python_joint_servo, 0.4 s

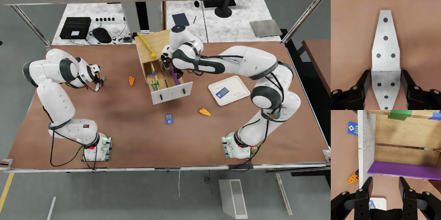R joints 39 6 12 -101 -2 106 -60, 380 -75 325, -1 -3 -100, 93 36 -2, 50. L joints -1 23 7 -135 -22 164 43, 529 601 13, 12 -4 -99, -29 -96 1, 55. Camera -274 -8 1192, 41 1 -91, -1 -100 -2
right.servo_j([0.676, 0.112, 0.202, -1.758, -0.029, 1.842, -1.052])
right.gripper.move(0.050)
left.servo_j([-0.022, 0.403, 0.120, -2.361, -0.388, 2.863, 0.752])
left.gripper.move(0.055)

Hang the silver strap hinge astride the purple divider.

right.servo_j([0.624, -0.055, 0.154, -1.952, 0.000, 1.885, -1.194])
right.gripper.move(0.051)
left.gripper.move(0.013)
